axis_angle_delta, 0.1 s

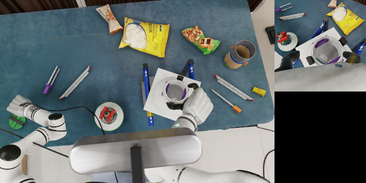R 346 -164 345, 50 39 -77, 56 -83 -6, 90, tips -2 79 137, -11 158 146, -18 69 92, -34 75 80, -50 77 69. L 434 464 37, 14 -10 -99, 57 82 -1, 12, tips -3 101 112, 16 115 143, 21 69 88, 37 74 78, 53 78 69. Camera 199 -6 1119, 22 -3 -97, -11 -99 0

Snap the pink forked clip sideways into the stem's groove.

right position: 0.1 -0.7 -0.2; rotation: -0.75 -0.66 0.03 1.5; gripper: 9.6; thumb: 0.0 0.0 0.0; index: 0.0 0.0 0.0
left position: 0.1 0.0 0.6; rotation: 0.61 -0.73 0.29 0.2; gripper: 0.0; thumb: 0.0 0.0 0.0; middle: 0.0 0.0 0.0
